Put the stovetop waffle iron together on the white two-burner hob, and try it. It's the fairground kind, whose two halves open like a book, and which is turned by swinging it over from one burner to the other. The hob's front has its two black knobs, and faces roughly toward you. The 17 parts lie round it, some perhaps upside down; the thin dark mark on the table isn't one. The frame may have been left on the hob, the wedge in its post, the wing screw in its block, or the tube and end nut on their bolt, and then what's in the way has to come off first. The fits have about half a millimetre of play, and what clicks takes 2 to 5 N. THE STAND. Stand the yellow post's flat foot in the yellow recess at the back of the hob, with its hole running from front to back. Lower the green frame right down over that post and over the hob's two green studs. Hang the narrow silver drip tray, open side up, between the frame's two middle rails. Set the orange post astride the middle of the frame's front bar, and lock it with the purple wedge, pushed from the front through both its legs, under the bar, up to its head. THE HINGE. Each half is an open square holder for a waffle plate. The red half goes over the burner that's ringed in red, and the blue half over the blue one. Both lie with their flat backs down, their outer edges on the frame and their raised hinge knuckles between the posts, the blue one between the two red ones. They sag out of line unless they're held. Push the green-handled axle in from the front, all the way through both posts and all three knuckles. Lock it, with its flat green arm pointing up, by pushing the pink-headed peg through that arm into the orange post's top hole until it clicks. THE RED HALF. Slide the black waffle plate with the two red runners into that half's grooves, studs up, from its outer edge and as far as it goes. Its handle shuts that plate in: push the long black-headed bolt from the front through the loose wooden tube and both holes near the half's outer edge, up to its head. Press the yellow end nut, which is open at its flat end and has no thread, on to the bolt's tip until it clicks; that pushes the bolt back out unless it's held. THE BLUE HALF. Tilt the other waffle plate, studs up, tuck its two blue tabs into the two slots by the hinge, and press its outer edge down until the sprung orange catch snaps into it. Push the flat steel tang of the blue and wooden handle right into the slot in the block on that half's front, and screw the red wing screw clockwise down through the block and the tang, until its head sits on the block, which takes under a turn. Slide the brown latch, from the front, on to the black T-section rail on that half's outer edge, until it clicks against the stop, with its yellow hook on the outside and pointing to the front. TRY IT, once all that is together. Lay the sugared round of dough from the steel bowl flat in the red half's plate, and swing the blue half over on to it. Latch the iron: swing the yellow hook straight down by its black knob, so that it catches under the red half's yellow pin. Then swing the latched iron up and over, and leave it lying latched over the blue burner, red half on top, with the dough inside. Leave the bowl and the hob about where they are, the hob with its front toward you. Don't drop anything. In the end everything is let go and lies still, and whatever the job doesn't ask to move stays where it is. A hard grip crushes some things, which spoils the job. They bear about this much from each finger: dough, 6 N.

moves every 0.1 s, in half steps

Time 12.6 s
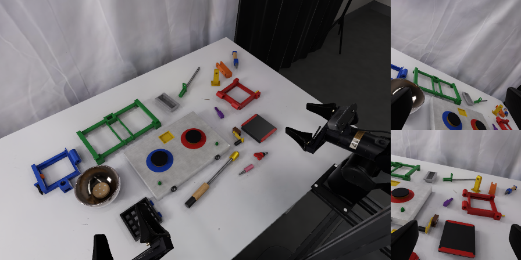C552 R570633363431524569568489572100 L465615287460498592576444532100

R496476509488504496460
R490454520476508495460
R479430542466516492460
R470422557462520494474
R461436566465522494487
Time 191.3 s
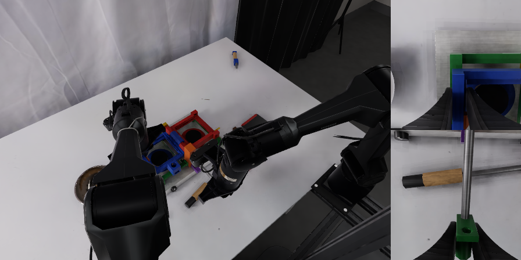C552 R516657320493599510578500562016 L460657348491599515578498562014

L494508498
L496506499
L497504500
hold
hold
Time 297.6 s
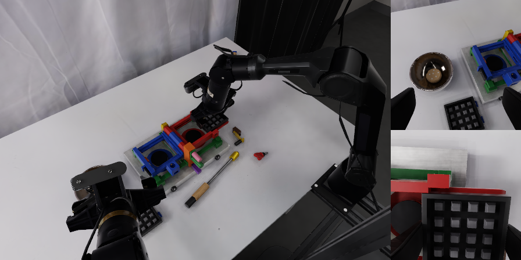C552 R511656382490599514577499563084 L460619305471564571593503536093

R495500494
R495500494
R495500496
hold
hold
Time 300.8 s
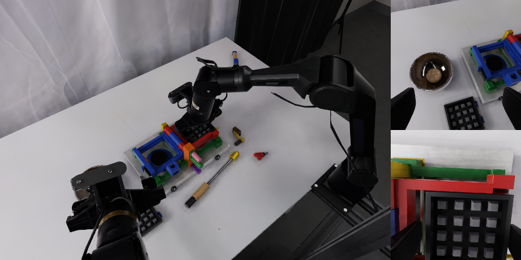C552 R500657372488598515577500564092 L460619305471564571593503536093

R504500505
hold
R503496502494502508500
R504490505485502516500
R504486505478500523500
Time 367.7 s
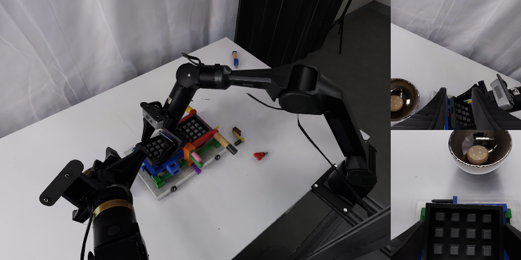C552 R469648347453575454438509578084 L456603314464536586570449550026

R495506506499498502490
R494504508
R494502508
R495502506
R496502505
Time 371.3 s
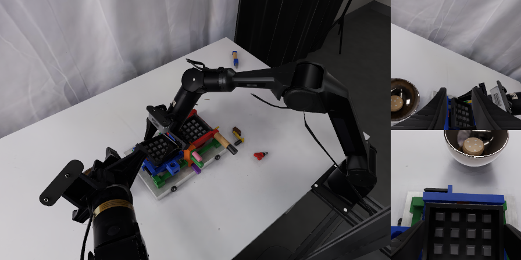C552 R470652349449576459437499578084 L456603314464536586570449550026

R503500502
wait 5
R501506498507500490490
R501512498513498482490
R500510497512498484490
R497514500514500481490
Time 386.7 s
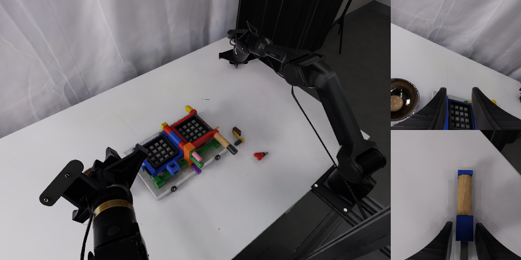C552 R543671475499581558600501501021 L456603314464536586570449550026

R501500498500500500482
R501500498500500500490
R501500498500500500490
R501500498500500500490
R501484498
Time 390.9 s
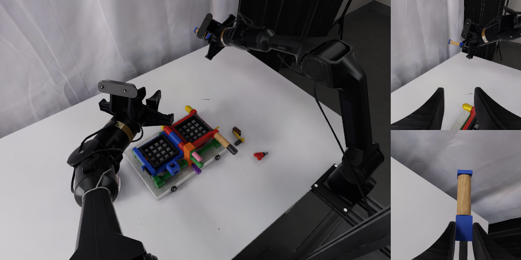C552 R513632459466551579548437562018 L475605359532522592595498467031

R445466444526458479490 L551572506480546503500
R444466441526456479490 L541566498482540501500
R445468436526456479490 L535560494482534501500
R448470433527456478490 L521536496488520499500
R447472430526458479490 L511516498494510498500
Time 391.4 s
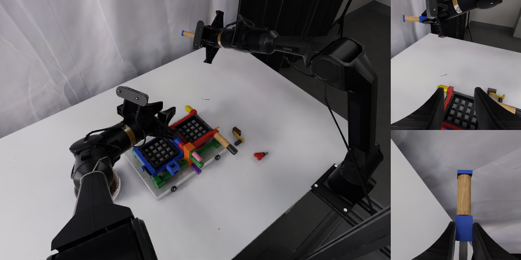C552 R503625448451544575520422559018 L482617358552532579585495447031

R450476427527456480490 L503504502
R450478423527456480490
R453480420527456480490
R455482416526456482490
R459484414526456482490
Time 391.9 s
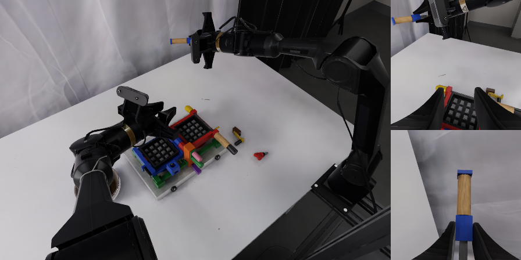C552 R496620436438539568496412548018 L483617358552532579584494446031

R460486413526456482490
R463490410528456483490
R465492406526456485490
R469494404526456485490
R473496402525458486490
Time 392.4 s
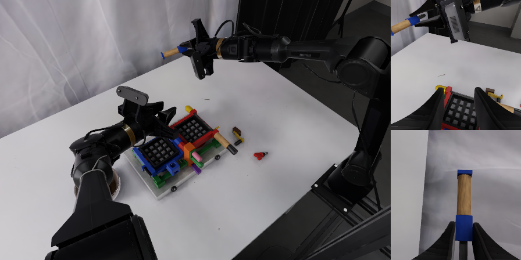C552 R489616418423536553472407523018 L483617358553532579584494446031

R476498402524458488490
R478500399525456486490
R482502397525456486490
R486504395525456486490
R491506426517468490490
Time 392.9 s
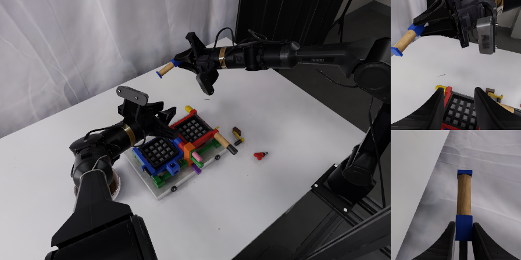C552 R486614401415535539461408499018 L483617358553532579584494446031

R494508425516468492490
R497510418517466490490
R499512432514472491490
R500512423516468492490
R502514417517466490490
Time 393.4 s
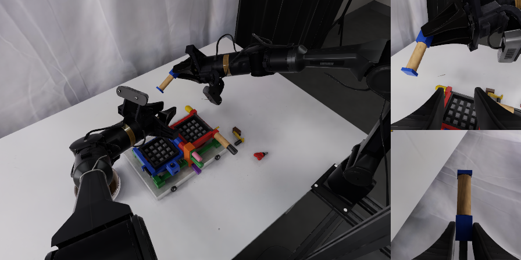C552 R486614387410536525459412478018 L483617358553532579584494446031

R503514430513472492490
R504514431512472494490
R507514438509474494490
R508514439509474494490
R506514445509478494490
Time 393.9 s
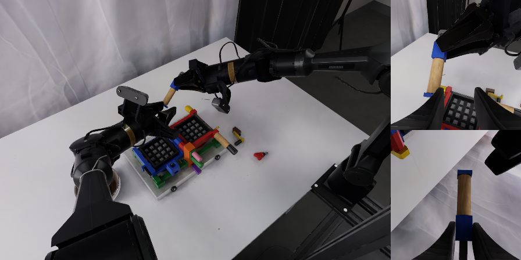C552 R487615376408537513461416462018 L483617358553532579584494446031

R504514458505484496490
R504514465504486495490
R504514468502488497490
R504512468502488497490
R505514466502488497490
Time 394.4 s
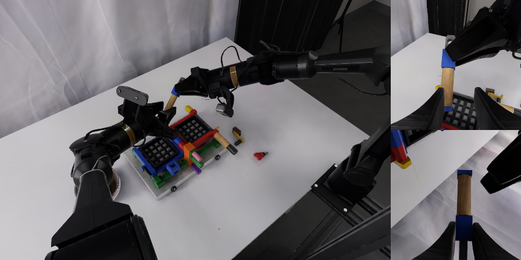C552 R488615372408538508463419455018 L483617358553532579584494446031

R504512468501488496490
R504512468501488496490
R504514471500490497490
R502512477497492498490
R502512484497494498490
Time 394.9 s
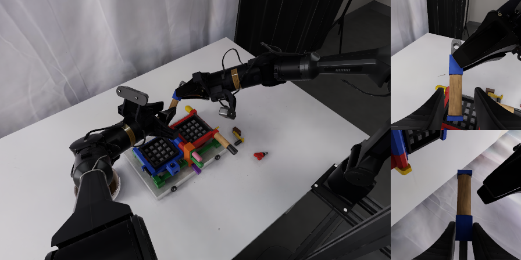C552 R489616368408539505464421451018 L483617358553532579584494446031

R501510486
R501510488
R501510488
R500508490
R500508493
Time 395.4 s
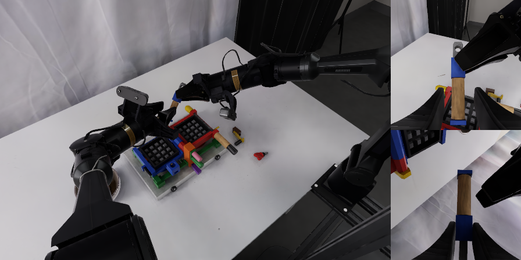C552 R489616367408539503464420452018 L483617358553532579584494446031

R501506496
hold
hold
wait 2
L509504512
L519506522
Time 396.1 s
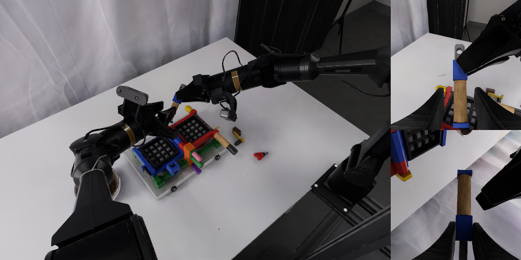C552 R489617367408539503464420452018 L483617359553532579584494446031

L516506519
L516506522
L512506524
L509504522
L507506520
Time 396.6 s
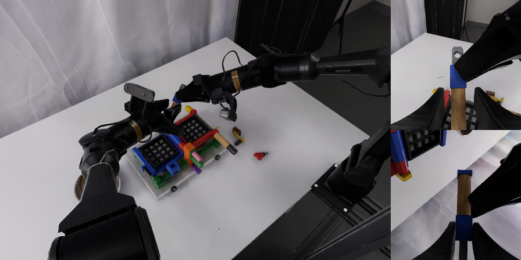C552 R489617367408539503464420452018 L486619362554532578583493445031

L508506519
L508506519
L510504520
L510504520
L510504520
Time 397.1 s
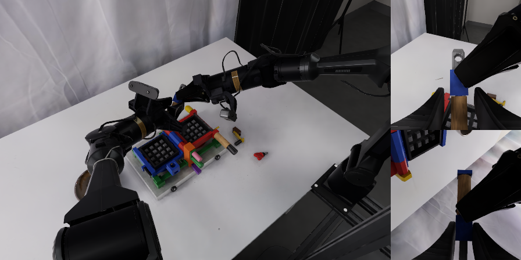C552 R489617367408539503464420452018 L488620365554532578584493445031

L506504515
L502502511
L500500507
L500500507
L501500506
L501500506
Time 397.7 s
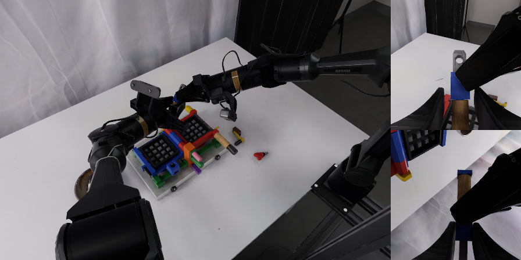C552 R489617367408539503464420452018 L488620366553532578584493446031

L499500504
hold
hold
hold
hold
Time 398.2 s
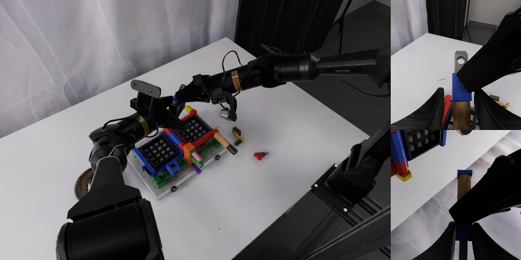C552 R489617367408539503464420452018 L488620367552532579584493447031

L500500500500500500476
L501500498500500500476
L500500500500500500488
L497500500500498500491
L498500499500498500491
L498500499500500500491
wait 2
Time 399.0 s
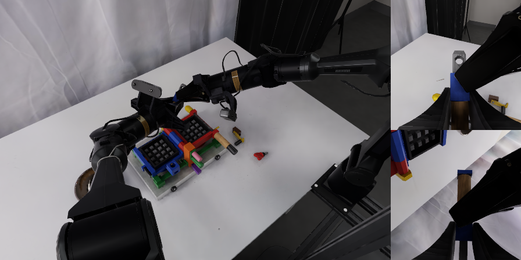C552 R489617367408539503464420452018 L488620367553532579584493446018

R498500499500500500514
R498500499500500500510
R498500499500500500506
hold
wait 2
R521492506
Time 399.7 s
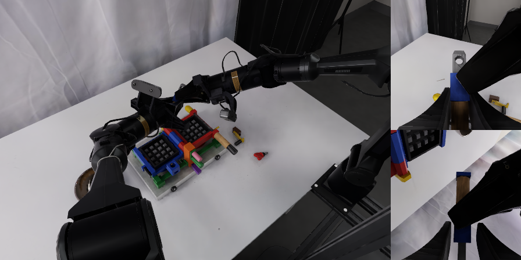C552 R489617366408539502464420452028 L488620367552532579584494447018

R540482507500504500500
R552464507494510505500 L503490512500488500490
R558450509490518510500 L504480528503476500490
R553438510484524518500 L502472534501462498490
R548434509479530522500 L502464534500456497490
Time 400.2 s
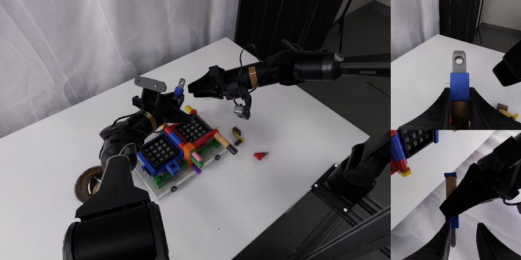C552 R498609366406534507466415460028 L489619371542532585591493458018

R548434516475536524500 L499468524496452495490
R550438520472538524500 L498472516494452495490
R554444521469538524500 L497480500489452492490
R557450518466536525500 L499488492486454492490
R560456513465534524500 L501496478481456488490
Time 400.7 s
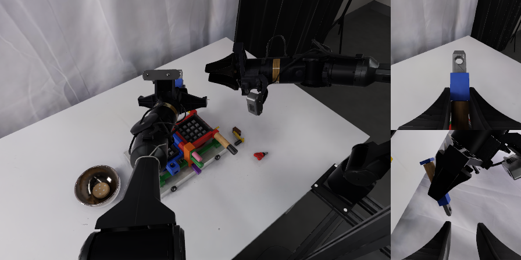C552 R508597369406522525474405485028 L489615373514537592599488490018

R563462512465534524500 L504502468478458489490
R564468511463532522500 L508510453475460486490
R566474509463532522500 L509516444472462487490
R568482506460530523500 L515526434468464486490
R569488504460528523500 L521532426465468486490
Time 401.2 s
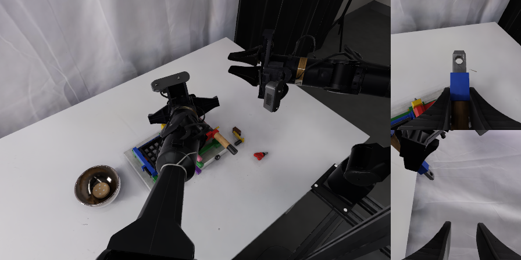C552 R521592370409515540490401513028 L492619364494554584596480519018

R566496505462524521500 L523538422466472489490
R562500501463522520500 L524542421467476490490
R549502502471518516500 L518534436473482492490
R540504503476514512500 L515536436475484494490
R534506501478512509500 L515540434475484496490
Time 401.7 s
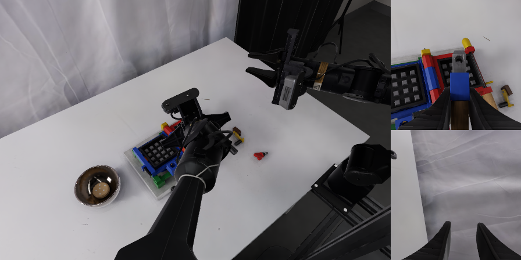C552 R531591370413513548504406534028 L497627350487571569591481537018

R531506498481510508500 L515542434475484496490
R523504500486508505500 L511548436477482498490
R514502501492504504500 L505552436479480502490
R507502500 L504558435480480503490
R506502502 L499538454486486505490
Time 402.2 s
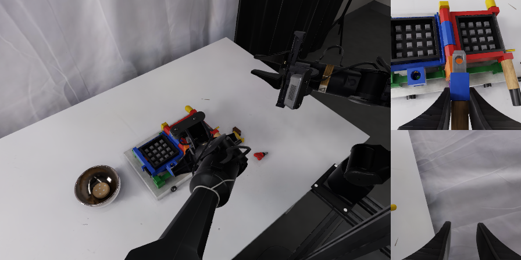C552 R533592369415514550508409540028 L500638337481582555585487550018

R504498501 L493544462490488507490
R504498501 L488556463493486510490
R503498500 L485572456492484511490
L487554470494488511490
L489550472496492509490
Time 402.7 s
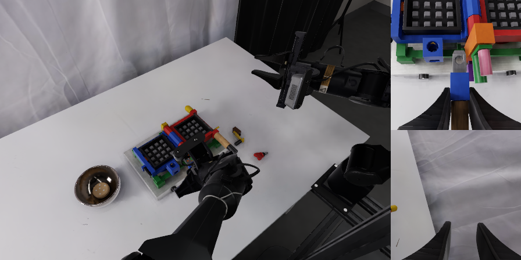C552 R534592369414514550509409541028 L500648329474584548581492558018

L489548472497494510490
L488552469497492510490
L491542478498494509490
L491534486501496506490
L490528490501500506490
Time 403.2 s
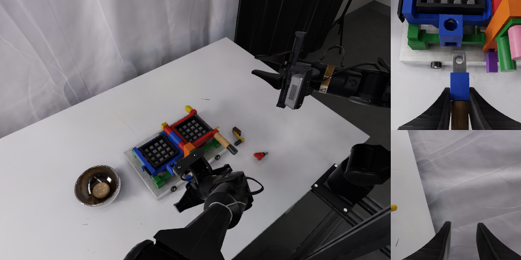C552 R534592369415514550509409541028 L497656324467583545578497563018

L492528491501500506490
L495522494
L493516502
L491510508
L488508513502502504490
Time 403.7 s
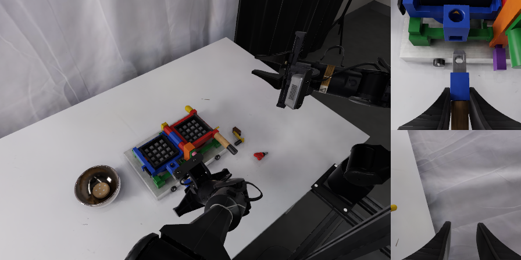C552 R534592369415514550509409541028 L497660323466583545578498563018

L485508514
L484508515
L487506510
L492504507
L495502506
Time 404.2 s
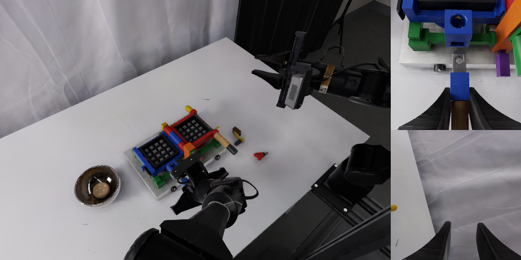C552 R534592369415514550509409541028 L495661324465582545577498563018

L496502505
L496502505
L496500505
L496500505
hold
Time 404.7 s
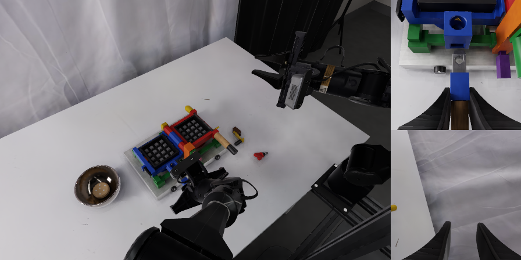C552 R534592369415514550509409541028 L494661325465582545578499563018

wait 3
L500498497
L498496496499498502490
L500496497
L500496497
L498496496
L497496498
L497496498
L497496498
L498496499
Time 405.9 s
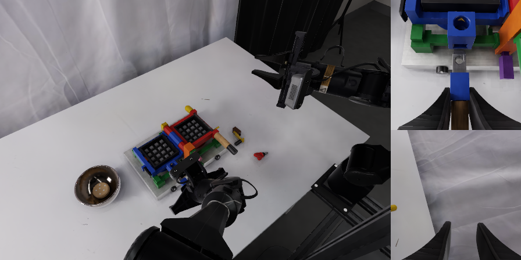C552 R534592369415514550509409541028 L494661324464582544577500564018

hold
hold
hold
L504498501
L507500500500502497490
L507500500
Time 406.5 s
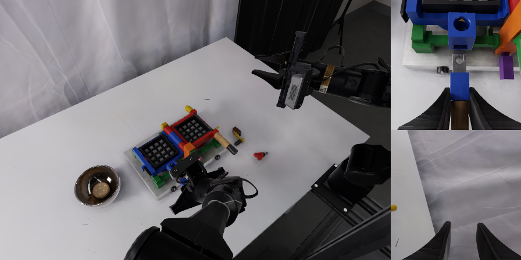C552 R534592369415514550509409541028 L494661324464582544577500564018

L506500499
L506500502
L506498502
L505498504
L503500502
L504500501
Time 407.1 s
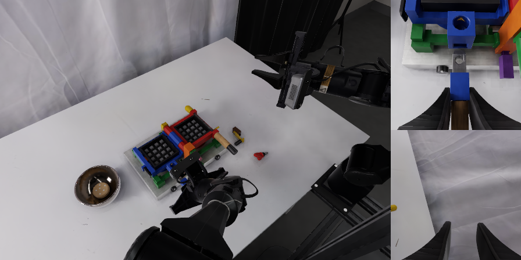C552 R534592369415514550509409541028 L494661324464582544577500564018

hold
hold
hold
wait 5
L495500504
L491500506
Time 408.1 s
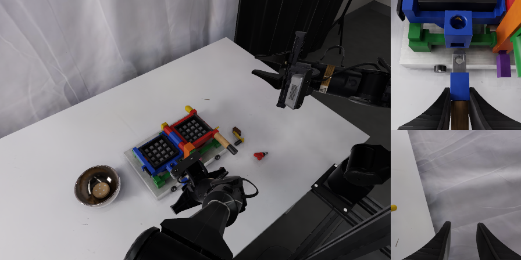C552 R534592369415514550509409541028 L495661325465582544578499563018

L488500509
L487500510
L485498514
L486498515
L487498518
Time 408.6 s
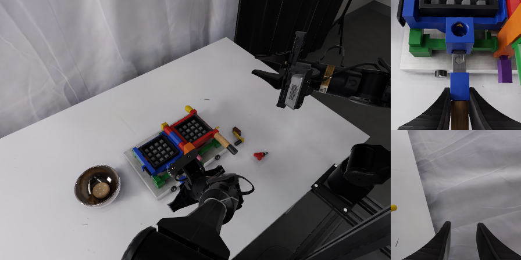C552 R534592369415514550509409541028 L493660326465583545578499563018

L487500518
L490502513
L493504510
L494502508
L494502508
L495502506
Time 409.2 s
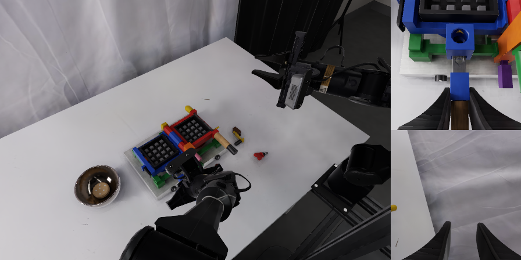C552 R534592369415514550509409541028 L492660327465583545578499563018

L495502506
L496502505
L498502503
hold
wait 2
L498502503500500503490
